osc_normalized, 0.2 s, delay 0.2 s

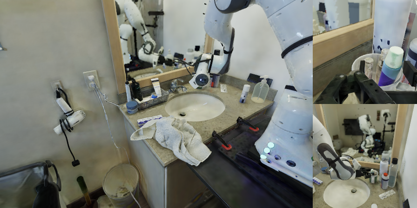R 627 -260 120, 63 -73 -24, -75 -66 1, 62. Camera -103 602 523, 73 -45 -52, -54 -84 -3

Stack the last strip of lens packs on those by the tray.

[-0.064, 0.051, 0.032, 0.051, 0.020, -0.131, -0.41]
